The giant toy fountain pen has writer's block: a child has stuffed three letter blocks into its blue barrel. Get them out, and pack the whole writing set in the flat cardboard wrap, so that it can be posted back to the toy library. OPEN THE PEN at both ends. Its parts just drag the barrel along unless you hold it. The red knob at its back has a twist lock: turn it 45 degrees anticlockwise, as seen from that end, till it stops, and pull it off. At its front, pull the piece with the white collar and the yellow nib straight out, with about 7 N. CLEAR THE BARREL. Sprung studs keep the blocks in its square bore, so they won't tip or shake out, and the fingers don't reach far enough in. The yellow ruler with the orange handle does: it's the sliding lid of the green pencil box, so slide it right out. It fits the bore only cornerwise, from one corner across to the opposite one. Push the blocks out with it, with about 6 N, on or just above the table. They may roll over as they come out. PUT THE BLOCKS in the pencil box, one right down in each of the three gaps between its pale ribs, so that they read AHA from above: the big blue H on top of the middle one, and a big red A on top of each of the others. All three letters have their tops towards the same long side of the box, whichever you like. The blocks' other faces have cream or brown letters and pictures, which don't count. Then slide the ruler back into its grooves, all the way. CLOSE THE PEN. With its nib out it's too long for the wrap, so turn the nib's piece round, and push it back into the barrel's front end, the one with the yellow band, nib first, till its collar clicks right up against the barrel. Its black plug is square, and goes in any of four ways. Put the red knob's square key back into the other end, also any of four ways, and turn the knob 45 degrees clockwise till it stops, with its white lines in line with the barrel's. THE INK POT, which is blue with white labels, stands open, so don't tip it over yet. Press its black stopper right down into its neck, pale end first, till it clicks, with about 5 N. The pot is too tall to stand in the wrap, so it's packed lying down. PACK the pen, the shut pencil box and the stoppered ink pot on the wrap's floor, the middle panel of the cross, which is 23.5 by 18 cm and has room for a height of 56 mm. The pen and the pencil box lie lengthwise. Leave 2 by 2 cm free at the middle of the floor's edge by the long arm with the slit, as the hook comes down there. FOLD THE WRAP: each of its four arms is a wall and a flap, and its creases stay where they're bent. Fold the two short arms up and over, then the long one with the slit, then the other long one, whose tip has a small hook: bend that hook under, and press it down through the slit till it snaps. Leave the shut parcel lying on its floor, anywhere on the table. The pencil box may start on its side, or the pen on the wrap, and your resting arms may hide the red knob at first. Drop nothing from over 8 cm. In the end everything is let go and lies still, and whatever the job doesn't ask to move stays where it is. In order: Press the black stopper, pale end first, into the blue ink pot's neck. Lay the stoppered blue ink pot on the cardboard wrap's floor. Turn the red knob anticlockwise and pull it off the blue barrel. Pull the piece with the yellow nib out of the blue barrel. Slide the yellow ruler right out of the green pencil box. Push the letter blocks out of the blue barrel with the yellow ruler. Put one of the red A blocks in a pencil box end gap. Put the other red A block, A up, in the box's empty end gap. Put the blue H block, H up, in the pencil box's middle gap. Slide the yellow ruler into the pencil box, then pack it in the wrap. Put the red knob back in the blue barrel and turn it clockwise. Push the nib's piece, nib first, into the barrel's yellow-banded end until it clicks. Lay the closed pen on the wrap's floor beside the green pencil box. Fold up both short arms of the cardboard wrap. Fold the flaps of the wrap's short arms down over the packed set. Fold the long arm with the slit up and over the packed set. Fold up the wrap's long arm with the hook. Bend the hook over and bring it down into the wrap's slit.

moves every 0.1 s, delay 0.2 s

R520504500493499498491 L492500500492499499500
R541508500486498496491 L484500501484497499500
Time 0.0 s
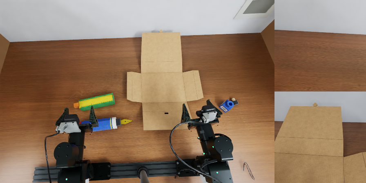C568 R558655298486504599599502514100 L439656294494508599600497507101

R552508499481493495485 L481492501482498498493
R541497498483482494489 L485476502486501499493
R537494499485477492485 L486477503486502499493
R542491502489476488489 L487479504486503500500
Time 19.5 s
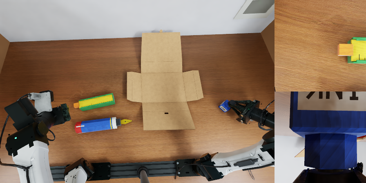C568 R612684306445555562426501433025 L414660293487582555597500523082

R500524488490498498490
R499523489490499498490
R503511494494499497490
R507499500497499495490
R507496501498499496490
R507492503500500496490
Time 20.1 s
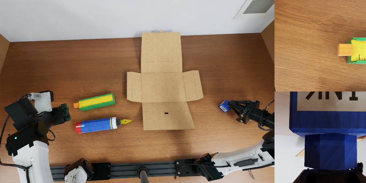C568 R612684306445555563425501434025 L414660293487582555597500523082

R506496502499500496490
R504499501499500497490
R502501499498500498490
R501503498497500499490
R499506497497500500490
R498507497496500500490
R498507497496500500490
R498507497496500500490
R499506496496499500490
R499507496496499500490
R499507496497499500490
R499507497497499500490
R499506497496499500490
R498506497496499500490
R499506496497499500490
R499507496496500500490
R499507496496500500490
R498506496496499500490
R499506496497499500490
R499510495495499499490
R499514493494498498490
R499520490491498497490
R500527487488497496490
R500531484486497495490
R501536481484496494490
R501536481484496494490
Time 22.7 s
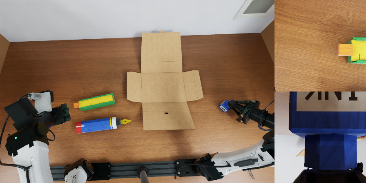C568 R612684306445554563425500434025 L414660293487582555597500523082

R501535481484495494490
R500527485488496495490
R500518490491497497490
R499513493493498498490
R499507496496499499490
R499507496496499499490
R499508495496499499490
R499507495496498499490
R499508496496498499490
R499508496496498499490
R500508496496498498490
R500508496496498498490
R500508496496498499490
R499508495496498499490
R500508496496498498490
R500508496496498498490
R500508496496498499490
R500508496496498499490
R500508496496498498490
R500504496496498498490
R500499496496498498490
R500495496496498498490
R501492496496498498490
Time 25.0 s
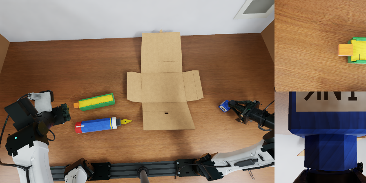C568 R612684306445554563424500435025 L414660293487582555597500523082

R503486499498499497490
R505482501500499496490
R506477503502499495490
R507472505503500494490
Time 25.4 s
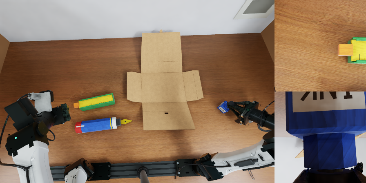C568 R610683304442555561425494434025 L414660293487582555597500523082

R509469507505500494490
R509467507505500494490
R509473507505500494490
R508478506504500494490
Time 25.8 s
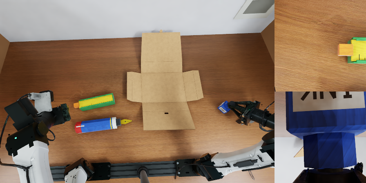C568 R610680304442555560425493434025 L414660293487582555597500523082

R507481506504500494490
R507481505504500494490
R507481505504500494490
R507482505504500494490
R507482505504500495490
R507482505504500495490
R507482505504500495490
R507482506504500495490
R507482506504500495490
R506485505504500495490
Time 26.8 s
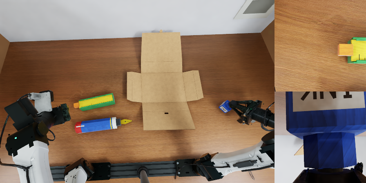C568 R611679304443555560425494434025 L414660293487582555597500523082

R504487504503500496490
R504487504503500496490
R504487504503500496490
R504488504503500497490
R504488503503500497490
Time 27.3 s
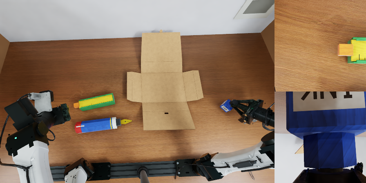C568 R611678305443556561425496434025 L414660293487582555597500523082

R504488503503500497490
R504489504503500497490
R504489504503500497490
R504488504503500497490
R504489504503500497490
R504489504503500497490
R504489504503500497490
R504489504503500497490
R505485505503500496490
R506483505504500495490
R504486504503500496490
R502491503
R501495502
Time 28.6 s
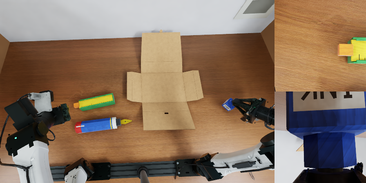C568 R613674306446557562425500434025 L414660293487582555597500523082

R501495502
R500498501
R499501500500500501490
R498502500
R498502500
R498502500
R498502500
R498502500
R498502500
R498501500
R498501500
R498501500
R498502500
R498502500
R498501500
R498501500
R498501500
R498509500
R497516500500499502490
R496516499499499503490
R495519498499499504490
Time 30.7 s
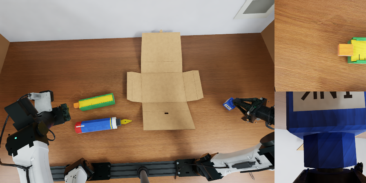C568 R613675306446557563425502434025 L414660293487582555597500523082

R495520498499499503490
R495520498499499503490
R495516498499499503490
R495515498499499503490
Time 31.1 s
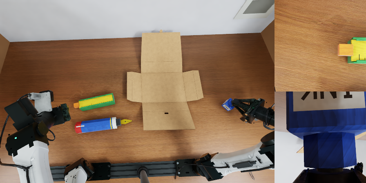C568 R613678306446557562425501434025 L414660293487582555597500523082

R495516499499499503490
R495517499499499504490
R495518498499500504490
R495514498499500503514
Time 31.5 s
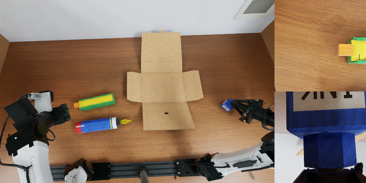C568 R613680306446557562425501434025 L414660293487582555597500523082

R496509499499500503510
R496507499498500503506
R496507499498500503500
R497507499498500503500
